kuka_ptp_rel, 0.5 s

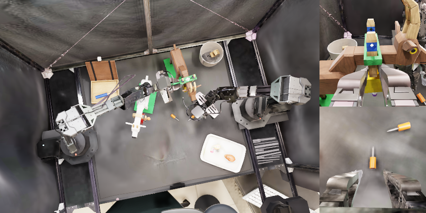R joints -20 -7 54 36 32 -79, 38 -181 51, -21 36 -91, 87 50 0, 37. L joints 22 18 16 -131 16 138, 178 -105 194, 10 -94 -34, -100 -10 -2, 13. Camera -89 61 1346, 15 -4 -99, -19 -98 1

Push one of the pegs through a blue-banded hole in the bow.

R: PTP_REL {A1 1.28, A2 3.96, A3 0.08, A4 4.10, A5 -3.70, A6 -3.61}
R: GRIP(37.8)
L: GRIP(0.0)
